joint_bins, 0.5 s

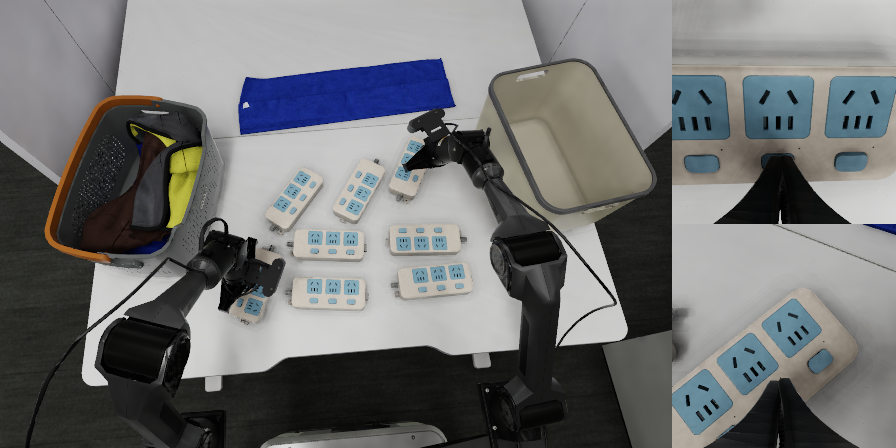R joints 5 136 -111 8 43 -20, 571 -224 70, 44 17 -88, 37 -93 1, 0. L joints -18 108 -59 5 48 89, 301 219 42, -2 7 -100, -92 39 5, 0. Camera 39 21 1004, 37 -2 -93, -9 -100 -2

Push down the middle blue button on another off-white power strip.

122 152 83 130 151 124 0 128 128 127 128 129 128 0
